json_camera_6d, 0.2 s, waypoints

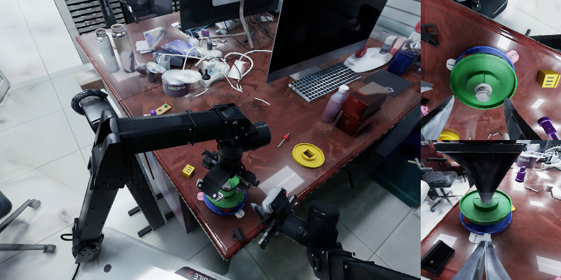R 128 191 633, -70 -25 67, 67 -56 49, 0. L 50 121 651, 0 66 75, -78 -47 42, 75. Camera 654, 0 -66 -75
{"right": {"position": [0.128, 0.191, 0.633], "rotation": [-0.254, -0.790, -0.557, 0.668, -0.560, 0.490], "gripper": 0.000}, "left": {"position": [0.050, 0.121, 0.651], "rotation": [-0.628, 0.583, -0.515, -0.778, -0.470, 0.417], "gripper": 0.075}}

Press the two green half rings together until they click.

{"right": {"position": [0.128, 0.191, 0.633], "rotation": [-0.254, -0.791, -0.557, 0.668, -0.560, 0.490], "gripper": 0.000}, "left": {"position": [0.049, 0.124, 0.654], "rotation": [-0.627, 0.588, -0.511, -0.779, -0.469, 0.415], "gripper": 0.075}}
